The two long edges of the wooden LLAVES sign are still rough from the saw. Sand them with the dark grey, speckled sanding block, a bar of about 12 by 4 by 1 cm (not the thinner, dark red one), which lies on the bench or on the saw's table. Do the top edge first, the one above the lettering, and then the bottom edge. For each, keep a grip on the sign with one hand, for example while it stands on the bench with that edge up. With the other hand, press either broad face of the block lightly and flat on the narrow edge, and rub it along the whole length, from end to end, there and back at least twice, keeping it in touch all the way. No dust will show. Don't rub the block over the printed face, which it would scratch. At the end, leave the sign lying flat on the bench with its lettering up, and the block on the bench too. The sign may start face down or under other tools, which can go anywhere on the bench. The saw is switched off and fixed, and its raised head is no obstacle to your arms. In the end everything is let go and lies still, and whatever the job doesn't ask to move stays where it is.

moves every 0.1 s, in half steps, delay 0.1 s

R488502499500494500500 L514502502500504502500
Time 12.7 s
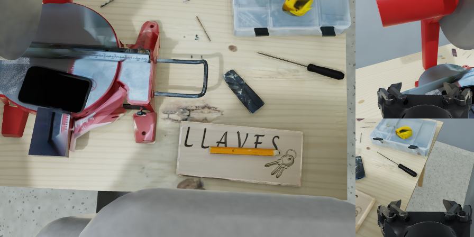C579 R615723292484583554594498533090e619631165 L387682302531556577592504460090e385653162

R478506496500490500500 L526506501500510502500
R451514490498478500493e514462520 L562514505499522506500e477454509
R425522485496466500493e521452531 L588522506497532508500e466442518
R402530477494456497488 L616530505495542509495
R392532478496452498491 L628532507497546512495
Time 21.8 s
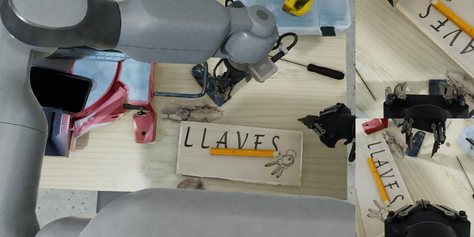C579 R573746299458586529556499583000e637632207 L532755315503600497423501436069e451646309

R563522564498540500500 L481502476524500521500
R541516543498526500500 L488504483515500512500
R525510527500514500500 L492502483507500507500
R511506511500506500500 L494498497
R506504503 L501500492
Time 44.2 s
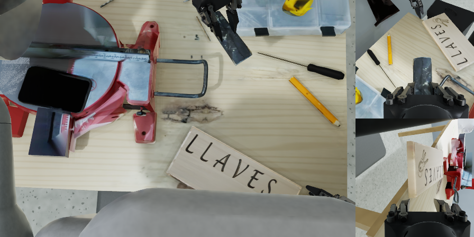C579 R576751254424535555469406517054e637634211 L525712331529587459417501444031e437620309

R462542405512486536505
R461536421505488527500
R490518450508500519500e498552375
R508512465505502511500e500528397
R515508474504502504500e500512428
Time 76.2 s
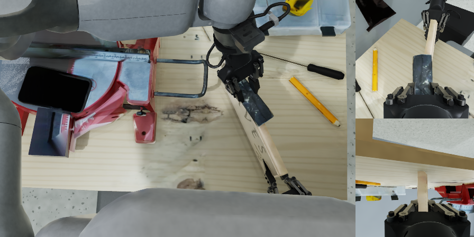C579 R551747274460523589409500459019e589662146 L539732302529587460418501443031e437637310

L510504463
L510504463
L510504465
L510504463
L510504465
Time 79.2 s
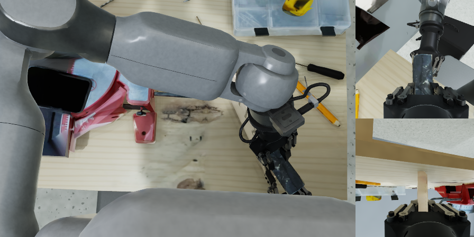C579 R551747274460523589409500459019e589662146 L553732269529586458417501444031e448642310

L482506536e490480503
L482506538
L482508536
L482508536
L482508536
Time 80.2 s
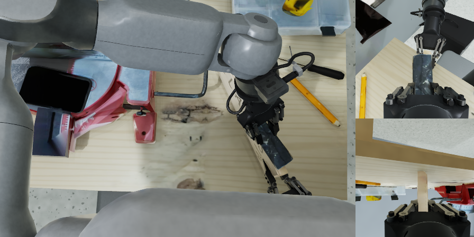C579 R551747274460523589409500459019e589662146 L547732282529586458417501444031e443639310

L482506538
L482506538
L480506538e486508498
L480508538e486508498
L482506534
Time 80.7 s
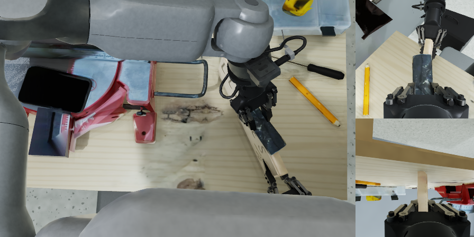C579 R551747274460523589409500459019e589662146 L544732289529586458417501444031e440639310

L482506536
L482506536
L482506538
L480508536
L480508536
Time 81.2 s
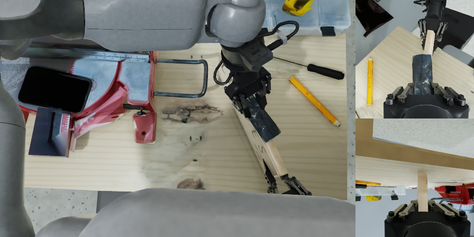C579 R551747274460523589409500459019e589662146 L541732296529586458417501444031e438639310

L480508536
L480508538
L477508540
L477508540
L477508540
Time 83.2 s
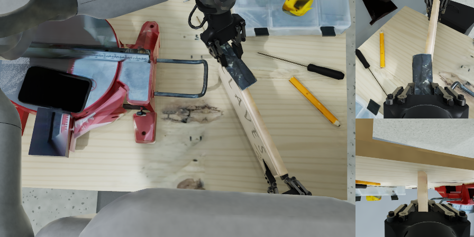C579 R551747274460523589409500459019e589662146 L530732323530586458417501444031e436637310

L486468515
L488444519
L489432523
L488436533
L486444539
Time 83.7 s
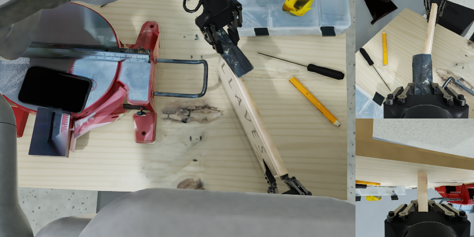C579 R551747274460523589409500459019e589662146 L526721328528587459417500444031e436632310

L491468525
L497490512
L498504500
L500506498e502490500
L500500500
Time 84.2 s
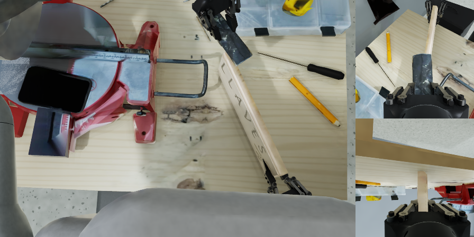C579 R551747274460523589409500459019e589662146 L525718331529586459417501444031e435629310

L500500500
hold
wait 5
R498498498495500507490 L500496500
R498494498490502515490 L500492500
R496484498482500530490 L500484500
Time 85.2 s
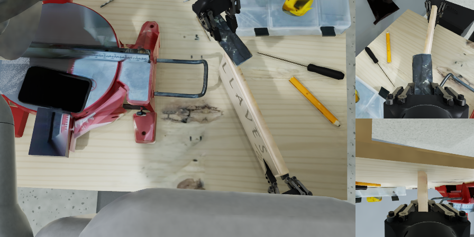C579 R551747274460524588409494460019e592660147 L525718331529587459417501444031e436628310

R492474497475500545490e541470515 L500478500
R490466497470500555490e548464520 L500480502
R492458499467504561490 L498486502
R496458502465506562490 L498492502e502482498
R498458502465506562490 L498494500e504482498
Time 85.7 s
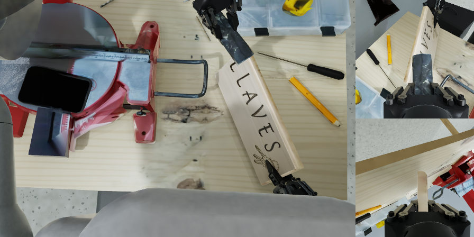C579 R551743272451529582425438477019e602653151 L525714331529586458417501444031e436626310

R502460504463510560490e551460532
R504462504463512560490e545460531
R500466504463514560490
R503468508463518558490
R503460512463522558490
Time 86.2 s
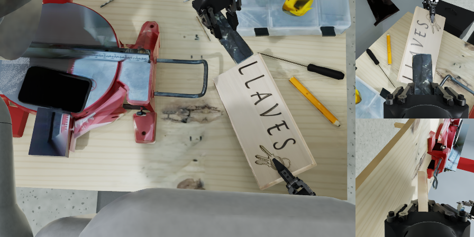C579 R554738272446530578470406516019e611644157 L525714331529587459417500444031e436624310

R502452514465524558490e519464514
R500438516467524559490e517454512
R496432518465524558490
R494428521467528559490 Le506488499
R489428523469528561490 Le506488499
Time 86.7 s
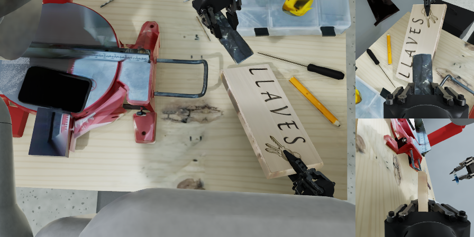C579 R556726276450530581528417548019e614635159 L525714331529586459417501444031e436624310

R481438526469528561490
R477446528469528561490e502480502
R464456530473528563490e502502500
R464468532473530563490
R461486528475526562490
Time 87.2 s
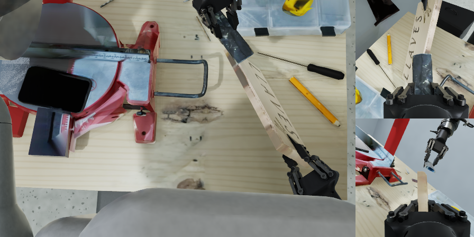C579 R552715283458526587579463549019e615631160 L525714331528587459417500444031e436623310

R453500523475522560490e514548516
R465524504481516544490e502552502
R479540488488510531490
R503562472494506517490
R511576459495502506490
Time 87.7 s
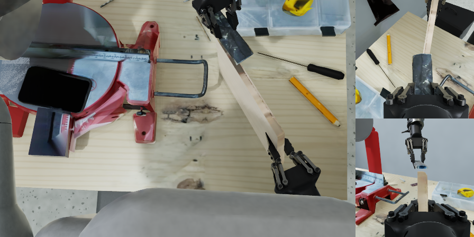C579 R547722283461523589592500540019e617641162 L525714331529587459417501444031e437623310

R515582457e471538473
R514576463e467542470
R513568473 L505510493
R511562477 L508520485
R508550485 L511540471
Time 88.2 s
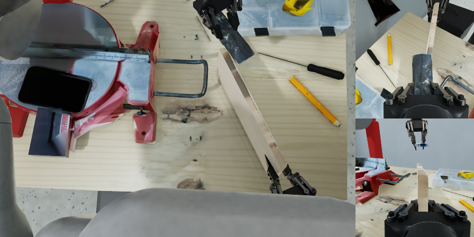C579 R550739275461524589591501540019e612649158 L526715330529586459417501444031e437623310

R507542489 L512554463
R505526494e472522481 L510554465
R502518496e468516476 L505546476
R502508500 L501530490
R502506500 L498518496
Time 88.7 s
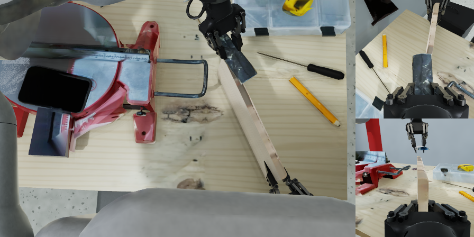C579 R551745273461524589592501540019e608654156 L529726323529586459417501444031e438627310

L498508500
Re489504491 L498504502e496512500
Re489504491 Le496512500
hold
hold
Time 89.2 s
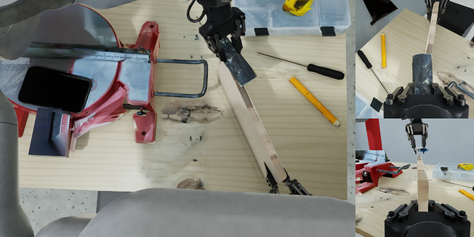C579 R551745273461525589592501540019e606654155 L529727323529586459417501444031e438629310

hold
hold
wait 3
L500504500
L500512498
L500518498
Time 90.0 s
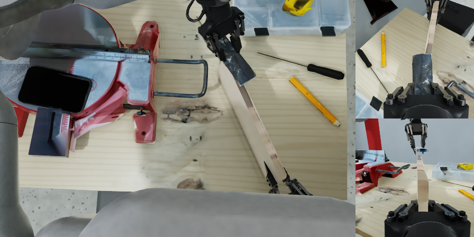C579 R551745273461525589592501540019e606654154 L528728323529587459417500444031e437630310

L500522498
L500516500
L502512498e498516500
L502508500e498514500
L502508498
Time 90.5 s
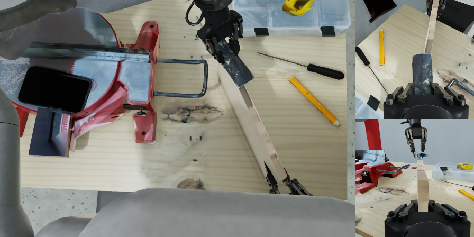C579 R551745273461525589592501540019e606654154 L528732323529587459417500444031e438633310

L500508500
L502508500
L502508500
L502508500
L500506500
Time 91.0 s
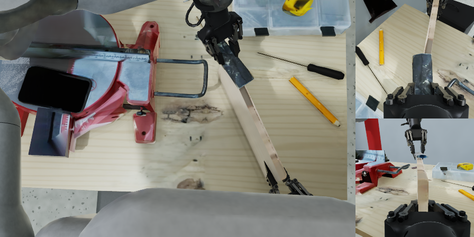C579 R551745273461525589592501540019e606654154 L528733323529586459417500444031e438634310

L500506500
L505506489
L511506477
L514506467
L512504463
L510504463
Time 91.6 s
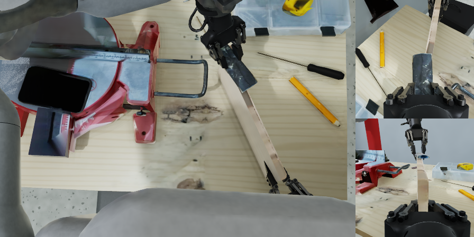C579 R551745273461525589592501540019e606654154 L531733320529587460418501443031e437634310

L512504463e494514499
L512504463e494518499
L512506461
L512506463
L512506461
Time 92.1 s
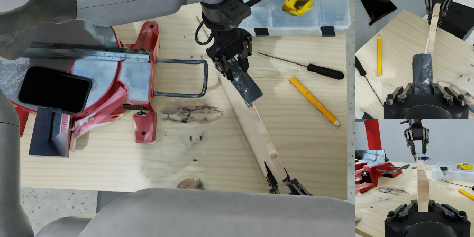C579 R551745273461525589592501540019e606654154 L534732313529587460418501443031e437635310

L512506461
L512506461
L512506463e500516500
L512506461e500518500
L510506461
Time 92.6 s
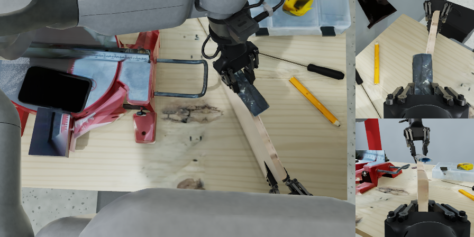C579 R551745273461525589592501540019e606654154 L537733306529587460418501443031e437636310

L510506465
L512506463
L512508461
L512508461
L510508461
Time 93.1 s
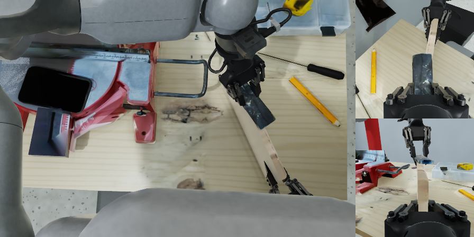C579 R551745273461525589592501540019e606654154 L540733300529587460418501443031e438638310

L511508459
L511506459
L510506461
L510506461
L510506461
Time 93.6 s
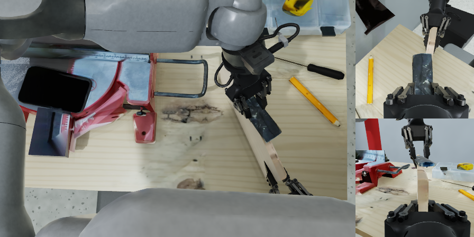C579 R551745273461525589592501540019e606654154 L543733293529587460418501443031e440638310

L510506461
L510504461e506516499
L510502461e506514499
L510502461
L512504463
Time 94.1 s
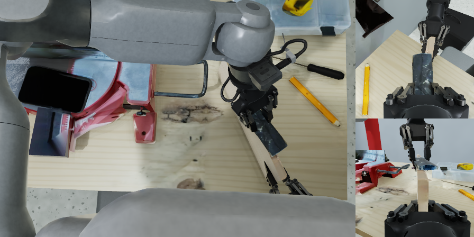C579 R551745273461525589592501540019e606654154 L546733286529587460418501443031e441640310

L512504463
L512504465
L510506465
L510506463
L510506461
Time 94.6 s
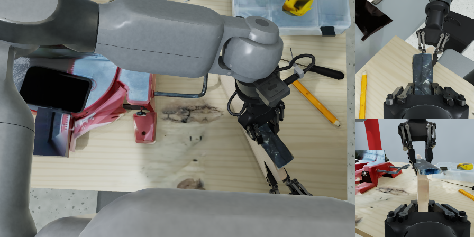C579 R551745273461525589592501540019e606654154 L549733280529587460418501443031e444641310

L510504461
L510504463
L510504463
L510502463
L510502463
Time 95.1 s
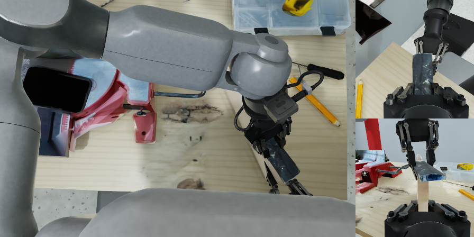C579 R551745273461525589592501540019e606654154 L552733272529587460418501443031e447643310

L510504465
L510504465e520492500
L510504465e514508498
L508504469
L507504473
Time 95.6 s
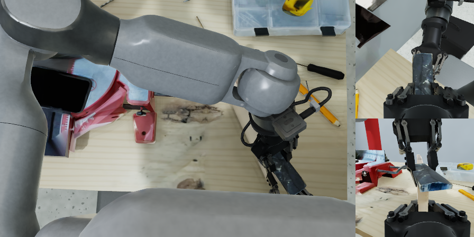C579 R551745273461525589592501540019e606654154 L555734266529587460418501443031e450644310

L499502492
L489502511
L485504524e491470505
L486506533e493464505
L486506535
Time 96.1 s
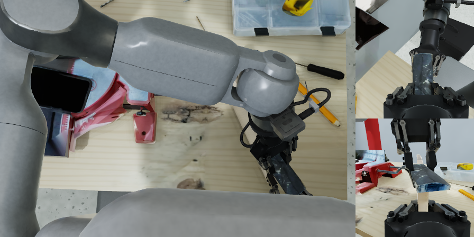C579 R551745273461525589592501540019e606654154 L554733267529586458417501444031e449646310

L484508534
L484508534
L484508534
L484508534
L482508536
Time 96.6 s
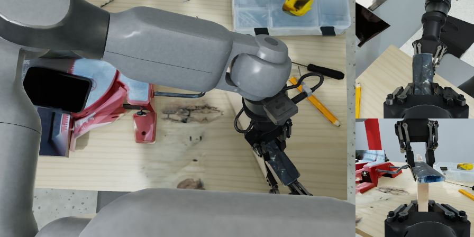C579 R551745273461525589592501540019e606654154 L551733273529586458417501444031e446643310

L482508536
L482508536
L482508536
L482510536
L482510536
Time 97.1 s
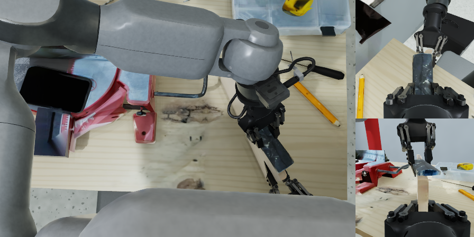C579 R551745273461525589592501540019e606654154 L548733280529586458417501444031e443642310

L482510536
L482510538
L482510538
L482508538
L480508538
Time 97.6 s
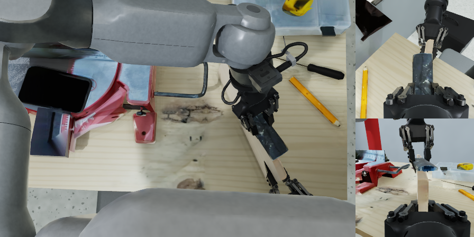C579 R551745273461525589592501540019e606654154 L545734287529586458417501444031e441641310

L480508538
L482508536
L482508536
L482510536
L482510536
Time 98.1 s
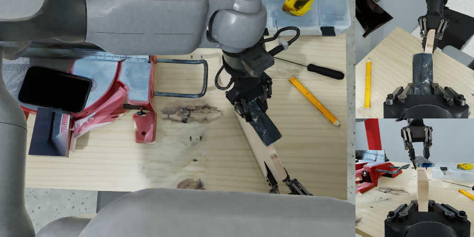C579 R551745273461525589592501540019e606654154 L542734294529586458417501444031e439640310

L480508536
L480508538
L480508536
L480506536
L480506536
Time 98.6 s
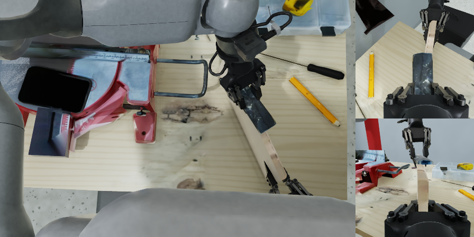C579 R551745273461525589592501540019e606654154 L539734301529586458417501444031e437640310

L482506536
L482508532
L482508534
L482508534
L480510536
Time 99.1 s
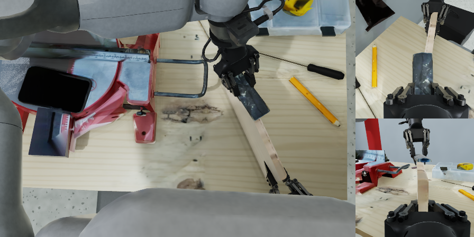C579 R551745273461525589592501540019e606654154 L536734307529586458417501444031e437639310

L480508536
L480508536
L480508534
L480508534
L480508534
